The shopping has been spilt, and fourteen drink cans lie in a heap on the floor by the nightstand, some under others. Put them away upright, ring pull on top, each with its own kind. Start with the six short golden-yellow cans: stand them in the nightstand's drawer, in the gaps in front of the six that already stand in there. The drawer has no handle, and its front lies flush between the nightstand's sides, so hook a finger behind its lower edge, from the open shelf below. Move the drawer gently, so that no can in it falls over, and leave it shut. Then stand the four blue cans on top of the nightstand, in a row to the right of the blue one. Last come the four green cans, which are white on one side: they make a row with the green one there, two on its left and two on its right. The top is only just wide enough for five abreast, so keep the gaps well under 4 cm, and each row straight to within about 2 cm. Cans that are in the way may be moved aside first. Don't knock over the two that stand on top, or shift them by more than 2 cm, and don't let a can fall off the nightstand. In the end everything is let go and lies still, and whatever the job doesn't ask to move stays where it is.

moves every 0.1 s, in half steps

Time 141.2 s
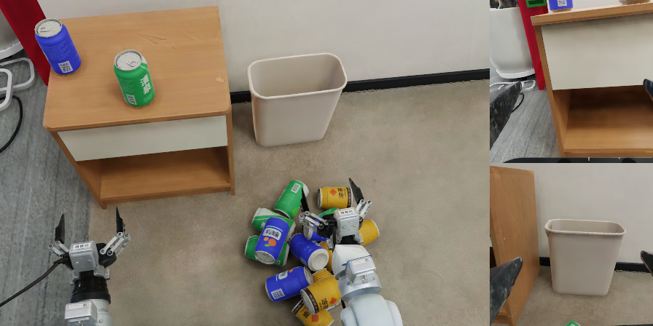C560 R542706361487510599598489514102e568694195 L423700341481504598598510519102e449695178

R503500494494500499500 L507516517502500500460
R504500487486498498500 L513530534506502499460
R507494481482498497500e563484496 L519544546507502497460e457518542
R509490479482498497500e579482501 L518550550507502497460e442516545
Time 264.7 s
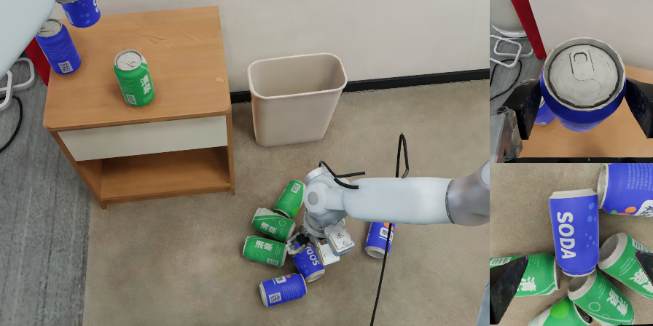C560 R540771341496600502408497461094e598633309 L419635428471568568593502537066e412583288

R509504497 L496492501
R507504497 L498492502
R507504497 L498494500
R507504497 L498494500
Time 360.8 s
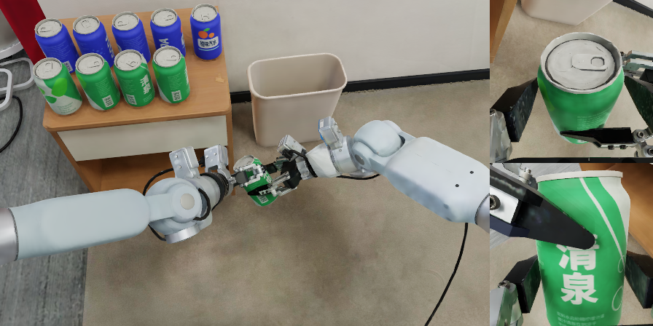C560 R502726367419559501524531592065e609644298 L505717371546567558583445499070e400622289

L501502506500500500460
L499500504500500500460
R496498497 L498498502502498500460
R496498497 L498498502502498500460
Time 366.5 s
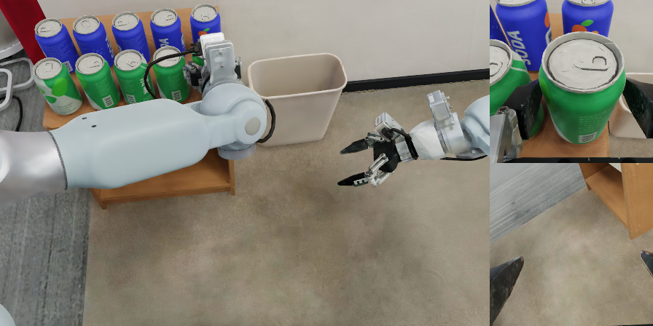C560 R546701362419559501523530592101e629630278 L483665408481549585598502521065e421600298

L500518500e495530503
L500510500498498498514
L500506500498498500513
L502504500498500500511
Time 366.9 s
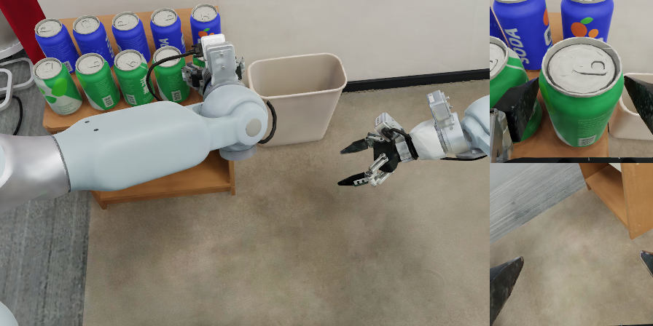C560 R546701362419559501523530592101e629630278 L483666408480549585598502521075e421603299

L503508496
L505492481
L508474465e485494493
L512460453e481486491
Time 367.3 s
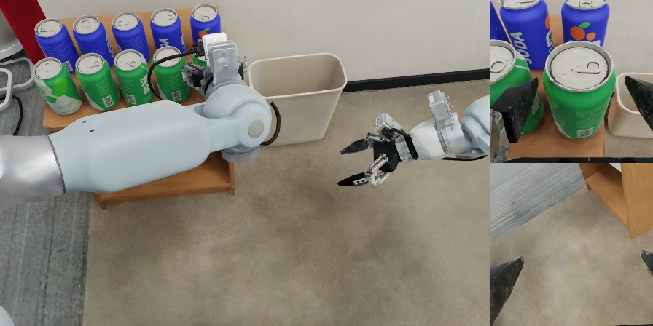C560 R546701362419559501523530592101e629630278 L484662404480549585598502522077e420601298

L512460449
L509460447
L503460446
L489462445
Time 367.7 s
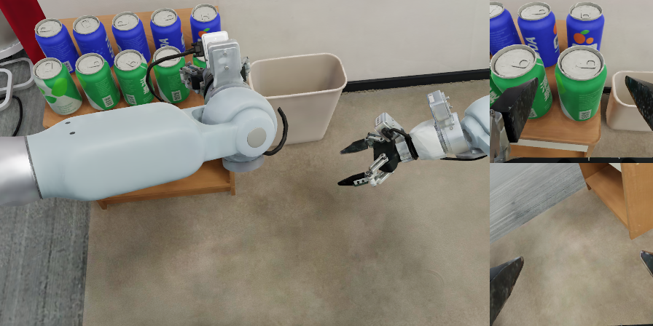C560 R546701362419559501523530592101e629630278 L485652395480549585598502521077e416595295

L480464446e472452471
L470468448e467446466
L468466450
L464472449
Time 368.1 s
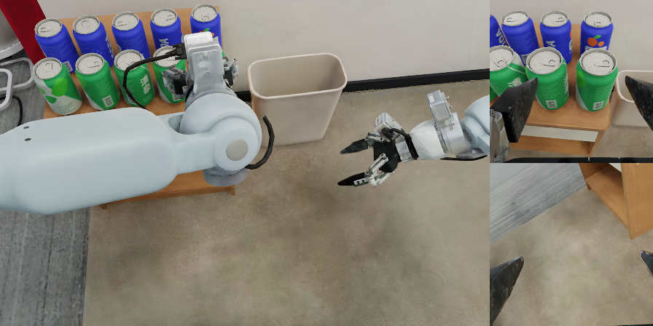C560 R546701362419559501523530592101e629630278 L479644385480549585598502521077e409586288

L464472447
L464472447e469446452
L464470449e472438447
L461466451
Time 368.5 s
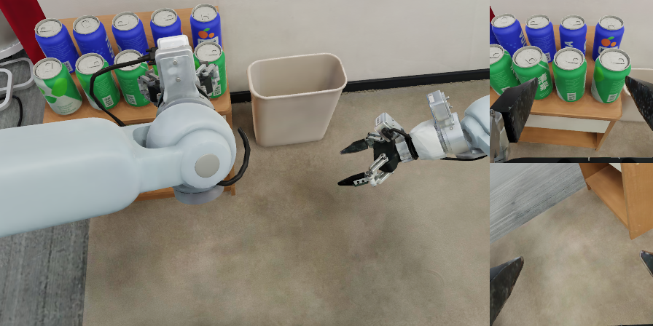C560 R546701362419559501523530592101e629630278 L471636376481549585598502521077e402578279

L462472449
L464474447
L466470450e471462441
L466470450e472460437
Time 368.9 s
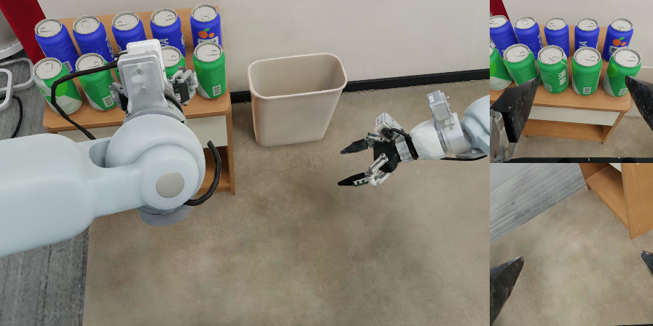C560 R546701362419559501523530592101e629630278 L464629367481550585598502521077e394573268

L461466451
L462472449
L464472449
L481486468e482490463
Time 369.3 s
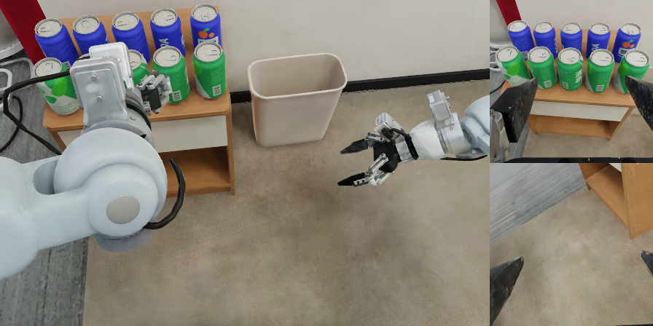C560 R546701362419559501523530592101e629630278 L457622358481549585598502521077e388571257

L494500487e499490484
L499510496
L501512496
L503512496
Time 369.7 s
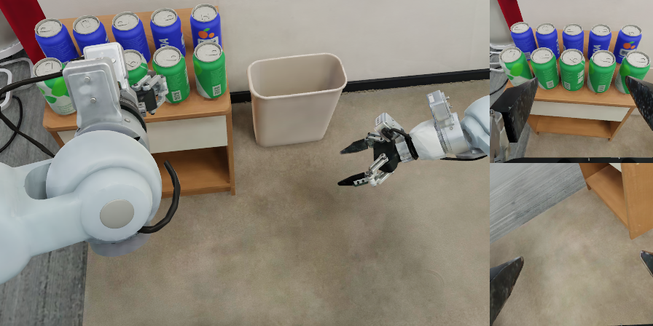C560 R546701362419559501523530592101e629630278 L456622357480549585598502521077e387569255

L503510496
L500508498
L500506498
L500504498
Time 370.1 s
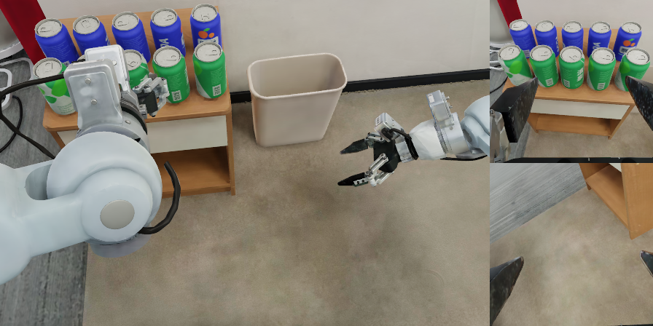C560 R546701362419559501523530592101e629630278 L457623357481550584598502521077e387569255

hold
hold
hold
hold
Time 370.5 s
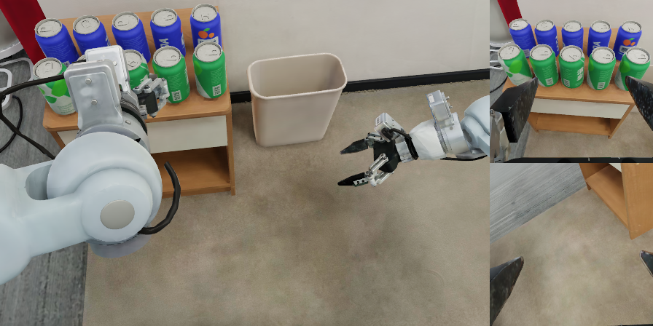C560 R546701362419559501523530592101e629630278 L457623357481550584598502521077e387569255

hold
hold
hold
hold
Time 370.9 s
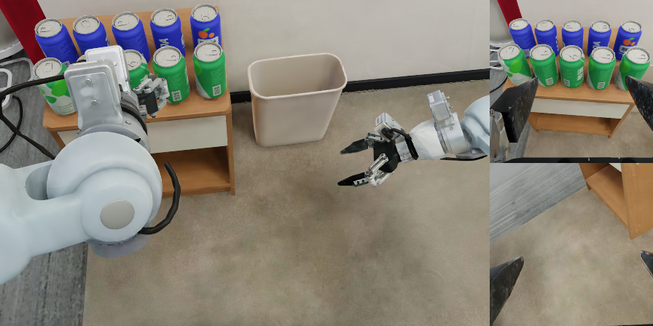C560 R546701362419559501523530592101e629630278 L457623357481550584598502521077e387569255

hold
hold
hold
hold
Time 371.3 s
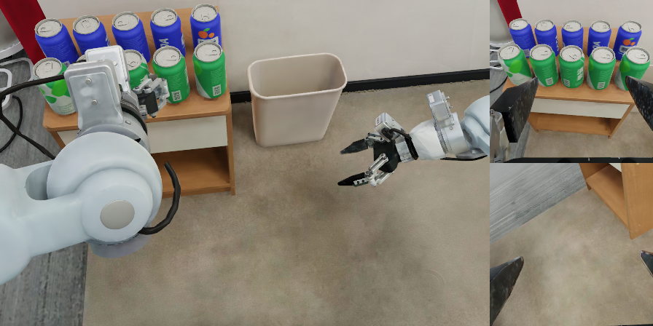C560 R546701362419559501523530592101e629630278 L457623357481550584598502521077e387569255

done
